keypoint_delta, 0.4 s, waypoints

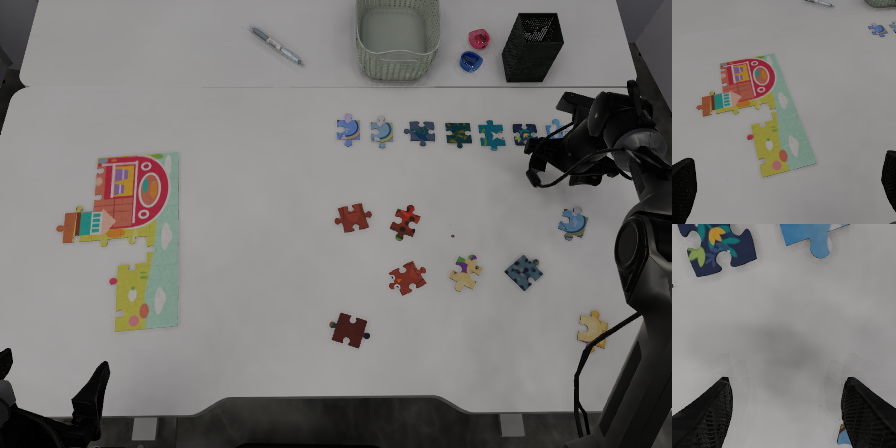R 383 818 484, 0 98 20, 96 6 -29, 59. L -294 618 115, 9 53 84, 99 2 -12, 100. Camera 863, 2 91 42, 100 -2 0

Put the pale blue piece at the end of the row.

R448491378518507500484502426 L500500500
